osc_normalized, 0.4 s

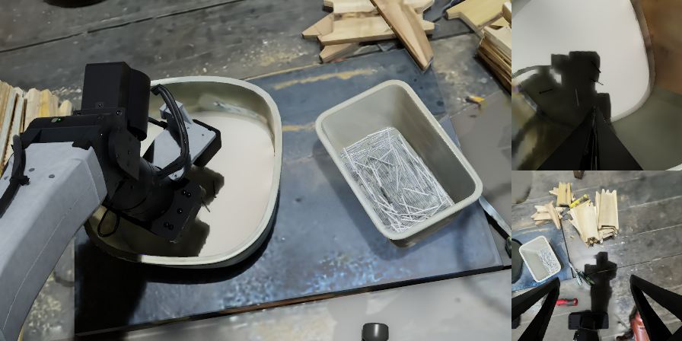R 272 -268 316, 48 2 -88, 2 -100 -1, 98. L 250 225 68, 15 -7 -99, -44 -90 0, 2. Camera 0 0 719, 42 19 -89, 7 -98 -17

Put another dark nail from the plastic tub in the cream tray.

[0.000, 0.000, 0.000, 0.000, 0.000, 0.000, -1.00, 0.002, -0.002, -0.078, -0.002, -0.001, 0.048, 1.00]
